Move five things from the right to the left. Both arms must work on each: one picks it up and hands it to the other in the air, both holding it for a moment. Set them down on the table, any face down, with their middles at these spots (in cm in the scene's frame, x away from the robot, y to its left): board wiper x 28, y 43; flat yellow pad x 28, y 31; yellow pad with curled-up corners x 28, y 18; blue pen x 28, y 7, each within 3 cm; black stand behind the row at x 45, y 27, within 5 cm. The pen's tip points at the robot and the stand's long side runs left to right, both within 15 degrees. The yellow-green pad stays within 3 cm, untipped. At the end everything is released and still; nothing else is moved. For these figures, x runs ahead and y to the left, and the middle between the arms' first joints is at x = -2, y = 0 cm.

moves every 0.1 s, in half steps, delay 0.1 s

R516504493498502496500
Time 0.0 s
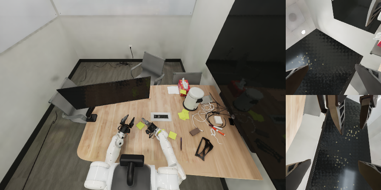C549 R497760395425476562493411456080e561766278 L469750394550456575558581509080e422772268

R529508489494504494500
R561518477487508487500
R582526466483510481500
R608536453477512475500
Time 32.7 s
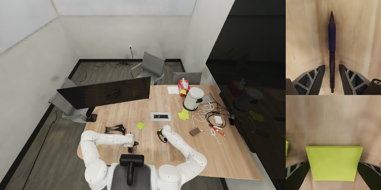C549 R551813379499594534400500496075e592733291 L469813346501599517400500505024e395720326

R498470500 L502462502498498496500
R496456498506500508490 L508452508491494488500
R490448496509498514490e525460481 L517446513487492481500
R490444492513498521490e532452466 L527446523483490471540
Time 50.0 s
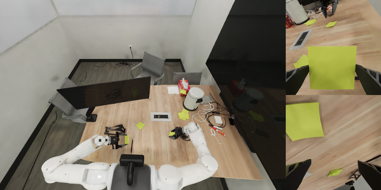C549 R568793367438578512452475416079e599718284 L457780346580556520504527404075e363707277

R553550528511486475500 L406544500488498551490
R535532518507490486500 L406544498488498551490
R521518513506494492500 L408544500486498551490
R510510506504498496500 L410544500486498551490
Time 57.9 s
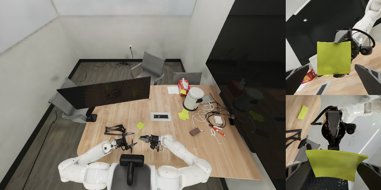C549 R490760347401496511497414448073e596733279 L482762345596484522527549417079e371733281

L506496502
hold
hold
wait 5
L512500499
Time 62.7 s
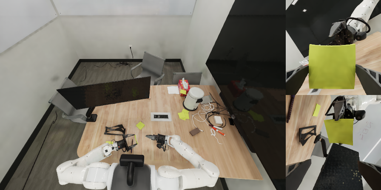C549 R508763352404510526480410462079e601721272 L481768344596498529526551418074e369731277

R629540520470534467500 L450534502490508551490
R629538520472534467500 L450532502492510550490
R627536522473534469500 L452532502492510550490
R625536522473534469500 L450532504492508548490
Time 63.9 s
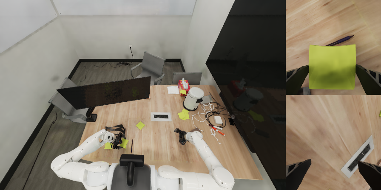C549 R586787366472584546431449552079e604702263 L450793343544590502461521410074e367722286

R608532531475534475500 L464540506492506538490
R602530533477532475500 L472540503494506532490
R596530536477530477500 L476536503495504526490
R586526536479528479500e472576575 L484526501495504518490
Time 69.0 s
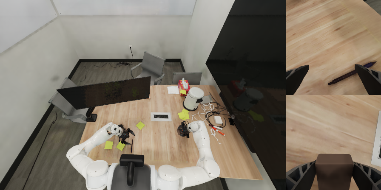C549 R586784367459590517478473594049e601719278 L475791352567573486458521412079e379733303

R394462469502510544490 L595470526492498450500
R390468463500508544490 L595470528492498450500
R392470463500508544490 L593470530492496450500
R392470465500508544490 L591472526492496452500
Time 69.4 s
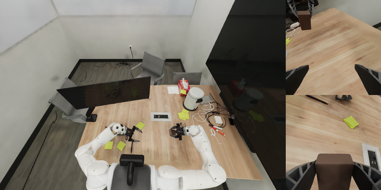C549 R562775362433570523496465594049e603713270 L495784356588543483468530410079e389743306

R398474465500506542490 L585474524492498456500
R402474467500506540490 L579476522492498460500e579550510
R419480472500504532490 L573480517495498470500e572540507
R433484477499502526490 L568482509495498476500
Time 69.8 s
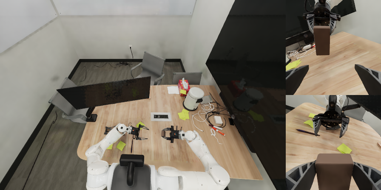C549 R541768357416546528512465593049e604708266 L513779360597515482478533408079e403752309

R453488486501502518490 L558486503497498484500
R469494489501502512490 L550492500498498492500
R486496493500502506490 L534496496
R496500496 L524498497
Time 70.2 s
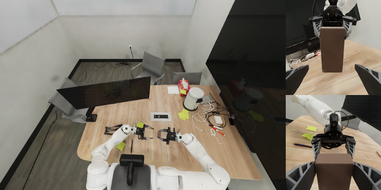C549 R532765355412536530518466592049e604708266 L525776360598505482482533407079e412756310

L510498502
L502498502
L498500504
L498500504
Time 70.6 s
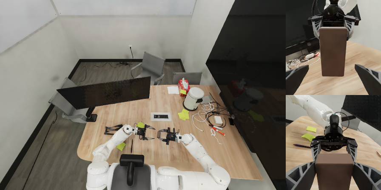C549 R532765355412536530518466592049e604707265 L526776359598505482482533407079e414756311

L498500504
L498500504
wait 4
L508498498
L516496495502500498500
L529496489
L539494484
L539496486
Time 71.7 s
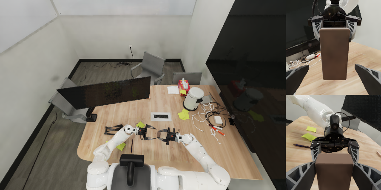C549 R532765355412536530518466592049e604707265 L531776359598504483483534408079e416756311

L535494486
L526496491
L518498493
L510498496500500500460
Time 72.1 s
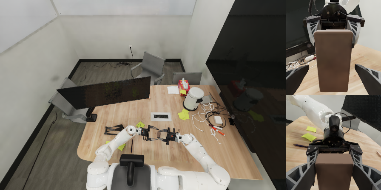C549 R532765355412536530518466592049e604707265 L536775357598504483483534408079e418757311

L504500498500500500460
L502500496500500500460
L502500500500500500460
L502500500500500500460
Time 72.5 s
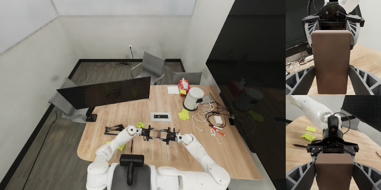C549 R532765355412536530518466592049e604707265 L536775357598504483482534408049e419757311

L500500500500500500460
hold
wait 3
R498500498500498500531
R498500498500498500531
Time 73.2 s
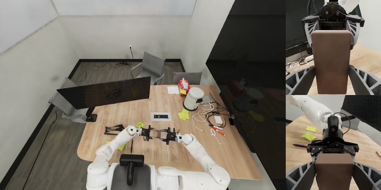C549 R532766355412536530518466592051e604707265 L536775357598504483482534408049e419757311

R498498502500500502526
R504498506500502500507
R504500504
R502500504
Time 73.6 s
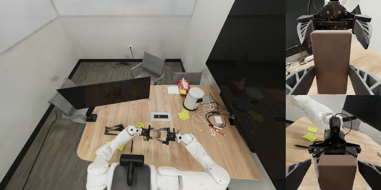C549 R532766354411535529517466593079e604708266 L536775357598504483483534408049e419757311

hold
R510498500 L494500500
R514498497 L488502503
R530496495 L468504506500498504490
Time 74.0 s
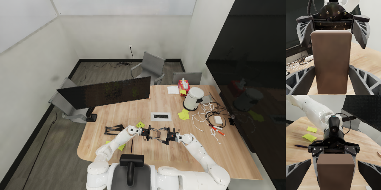C549 R533765354411536529517466593079e604707265 L536775357598504483482534408049e418757311

R542494490 L452508506500498506490
R557492487 L424512504499496514490
R565488485 L406514500499494522490
R571482485 L384516495500494532490
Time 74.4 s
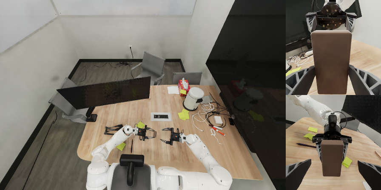C549 R541763352411535529517466593079e604703264 L524777358598512485482532407049e409755309

R571480485 L373516490500492538490
R565482485 L367516488500490540490
R557484487 L367518486500492542490
R542488490 L367520486500492542490
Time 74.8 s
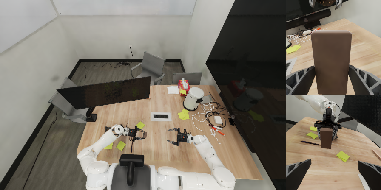C549 R554759349411535529517466593079e604697262 L499781357592538491480525405049e389746302

R528492495 L365518488500490542490e432442455
R514496495 L365518488500490544490e440440455
R506500498 L367518486500492542490
L365518488500492542490
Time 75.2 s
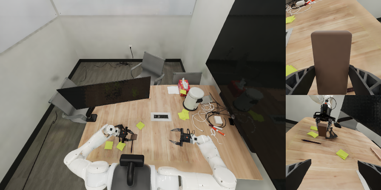C549 R559757348411536530517466593079e604695261 L471785354576564496480519404049e375733294

L363518488500490544490
L365516490500490544490
L365516488498490542490
L365516488498490542490
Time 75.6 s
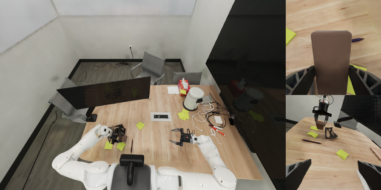C549 R559757348411536530517466593079e604694261 L443789352553585500482512402049e367720287

L363518488498490542490
L365518488498490542490
L363520486498490542490
L371520486498492540490
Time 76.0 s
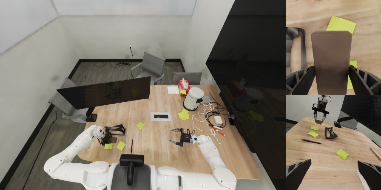C549 R559757348411536529517466593079e604694261 L415793350525597503486506401049e364710281

L377524486498490540490
L387528487498490536490
L395532485498492532490
L413530486497494526490
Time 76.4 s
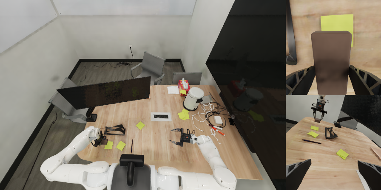C549 R559757348411536529517466593079e604694261 L391798348498600503491503400049e363706279

L429528489497494522490
L452522492499496514490
L470516493498498508490
L484508495
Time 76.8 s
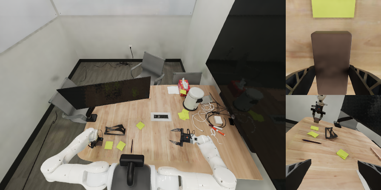C549 R559757348411536529517466593079e604694261 L378802347484599502494501400049e363707278

L494504496
L500502496
L500502498
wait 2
L500510498
L498518498
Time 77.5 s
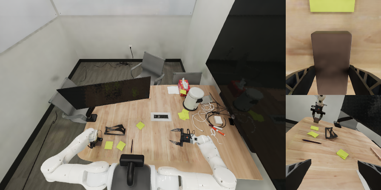C549 R559757348411536529517466593079e604694261 L377803347483598502494501400049e363707279

L498530498
L498536500498498500490
L500534498
L500526500
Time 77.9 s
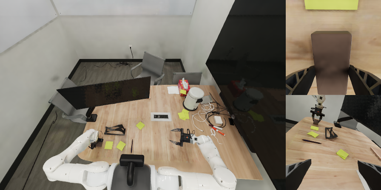C549 R559757348411536529517466593079e604694261 L377809347483599501495500400049e364710280

L500516500
L500510500
L500506500500500500521
L500504500500500500521
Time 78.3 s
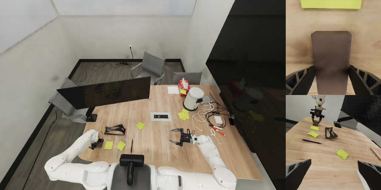C549 R559757348411536529517466593079e604694261 L377812347483599500495500400050e364712281

L500504500500500500518
hold
hold
hold
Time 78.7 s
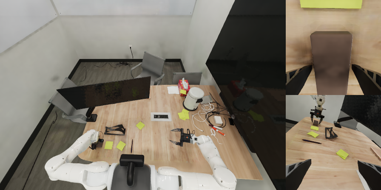C549 R559757348411536529517466593079e604694261 L377812347483599500495500400069e364712280

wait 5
L500498500
L500496500
L500478500
L500460500
L498442504
L498432502
L498422504
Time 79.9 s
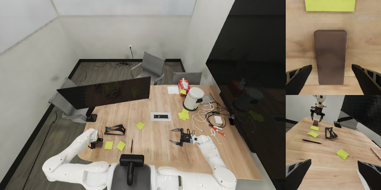C549 R559757348411536529517466593079e604694261 L377804346483599500495499400069e363708279

L498418504
L500432506
L500448506
L500472502
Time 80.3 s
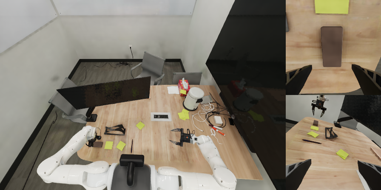C549 R559757348411536529517466593079e604694261 L377791346483598500496499400069e363702276

L498488502
hold
hold
hold
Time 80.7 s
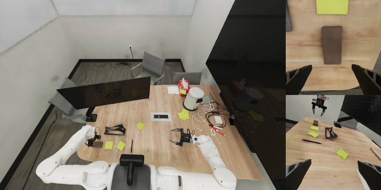C549 R559757348411536529517466593079e604694261 L377789346483598500495499400069e363701276

hold
hold
hold
hold
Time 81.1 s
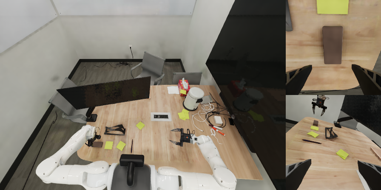C549 R559757348411536529517466593079e604694261 L377789347483599500495500400069e363701276

hold
hold
hold
hold
